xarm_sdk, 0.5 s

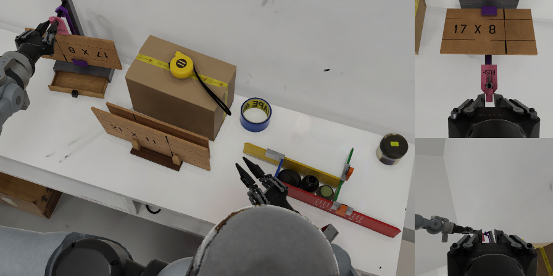R 362 95 279, 44 83 33, 89 -37 -26, 23. L 552 663 303, 93 15 -34, -16 99 -1, 17. Camera -80 18 1300, 42 15 -90, 34 -94 0
right.set_servo_cartesian([362.5, 95.4, 278.6, -38.6, -65.1, -76.8])
right.set_gripper_position(195)
left.set_servo_cartesian([552.1, 662.8, 303.2, -178.0, 69.8, -168.6])
left.set_gripper_position(144)

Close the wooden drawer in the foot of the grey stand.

right.set_servo_cartesian([362.7, 95.2, 278.6, -38.6, -65.1, -76.8])
right.set_gripper_position(198)
left.set_servo_cartesian([539.9, 660.5, 308.4, -178.8, 69.8, -169.4])
left.set_gripper_position(300)
